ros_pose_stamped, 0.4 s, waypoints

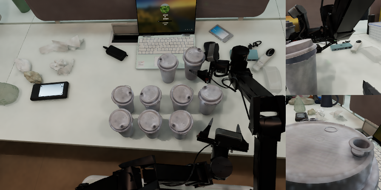R 554 -101 121, 20 97 -10, 98 -21 -3, 74. L 280 -203 134, 98 -22 1, -21 -98 -4, 87. Camera -14 -17 930, 45 14 -88, 8 -99 -11
right_pose: {position: {x: 0.5543, y: -0.1010, z: 0.1214}, orientation: {x: -0.580, y: -0.459, z: -0.516, w: 0.432}}
right_gripper: {position: 0.0736}
left_pose: {position: {x: 0.2796, y: -0.2027, z: 0.1344}, orientation: {x: 0.699, y: -0.092, z: 0.706, w: 0.061}}
left_gripper: {position: 0.0872}

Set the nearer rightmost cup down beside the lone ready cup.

right_pose: {position: {x: 0.5549, y: -0.1009, z: 0.1004}, orientation: {x: -0.581, y: -0.455, z: -0.520, w: 0.430}}
right_gripper: {position: 0.0564}
left_pose: {position: {x: 0.3043, y: -0.1854, z: 0.0925}, orientation: {x: 0.713, y: -0.006, z: 0.701, w: -0.009}}
left_gripper: {position: 0.0878}
